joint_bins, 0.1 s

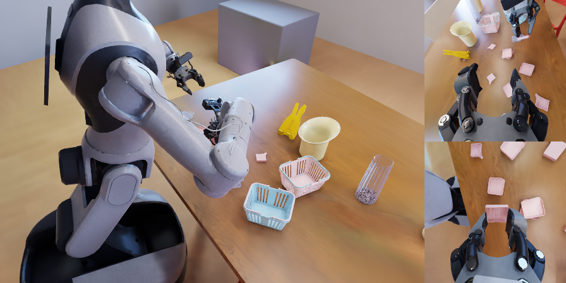R joints -33 -44 14 -107 -20 -30 57, 276 -33 140, -21 57 -80, 97 0 -26, 38. L joints 116 -47 -100 -119 86 -51 15, 298 188 236, 41 -84 -35, -90 -32 -29, 59. Camera -40 -909 918, 26 71 -65, 94 -35 0

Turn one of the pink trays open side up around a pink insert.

126 130 132 131 136 124 120 63 120 132 137 134 138 133 143 123
